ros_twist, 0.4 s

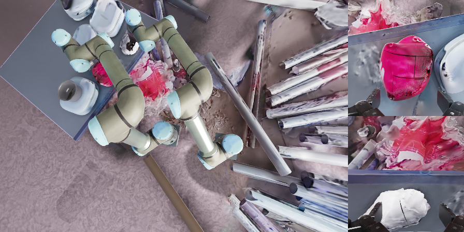R 525 508 724, 15 34 -93, -93 37 -1, 88. L 314 723 767, 10 14 -98, -82 58 0, 87. Camera -109 6 1667, 20 15 -97, 20 -97 -11

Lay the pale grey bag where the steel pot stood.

right_twist: {linear: {x: 0.010, y: 0.038, z: -0.042}, angular: {x: -0.01, y: -0.02, z: -0.23}}
right_gripper: {position: 0.088}
left_twist: {linear: {x: 0.000, y: 0.000, z: 0.000}, angular: {x: 0.00, y: 0.00, z: 0.00}}
left_gripper: {position: 0.088}
